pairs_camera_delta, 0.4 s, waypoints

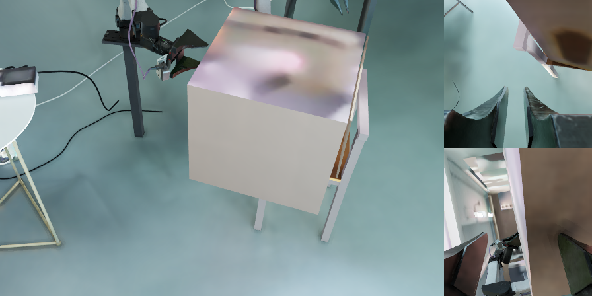R -67 -303 1548, 90 42 -11, -17 56 81, 87. L 465 -524 1796, 25 94 -24, -92 31 24, 19. Camera 1802, 4 -68 -73

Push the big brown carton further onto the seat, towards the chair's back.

R: position x=+23 y=+9 z=+19 rotation rx=+2.0 ry=-2.9 rz=-2.0 | L: rotation rx=+0.0 ry=+0.0 rz=+0.1 grip=+1
